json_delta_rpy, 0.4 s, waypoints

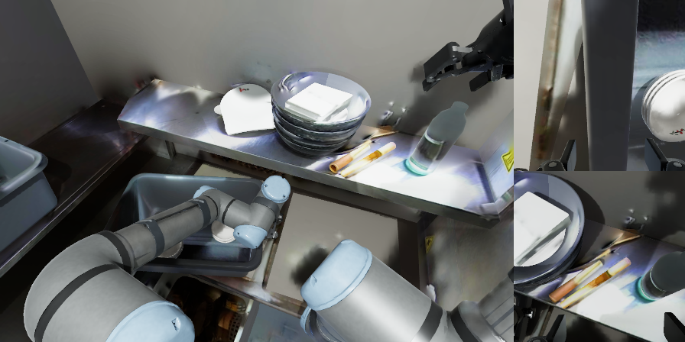R 374 -356 733, 50 0 -87, 2 -100 1, 87. L 434 -7 153, 27 14 -95, 5 99 16, 64. Camera -91 1 974, 69 0 -72, 2 -100 2

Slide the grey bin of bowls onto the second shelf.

{"left": {"position": {"x": -0.4, "y": 1.1, "z": -1.0}, "rotation": {"roll": 0.0, "pitch": 0.1, "yaw": 0.0}, "grip": 0.69}}
